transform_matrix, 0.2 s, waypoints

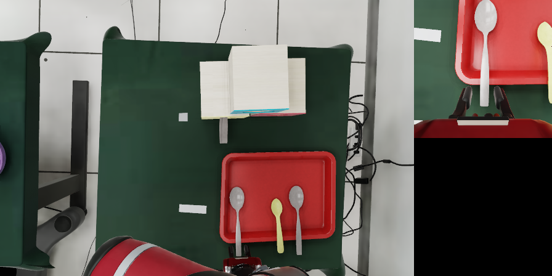R 331 -66 71, 28 0 -96, 3 -100 0, 32. Camera 666 35 1050, -2 -1 -100, -1 -100 1
matrix: 0.959 0.028 0.282 0.331 0.028 -1.000 0.003 -0.066 0.282 0.005 -0.959 0.071; gripper: 0.032

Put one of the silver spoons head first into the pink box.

matrix: 0.961 0.007 0.276 0.315 0.006 -1.000 0.003 -0.069 0.276 -0.001 -0.961 0.063; gripper: 0.033
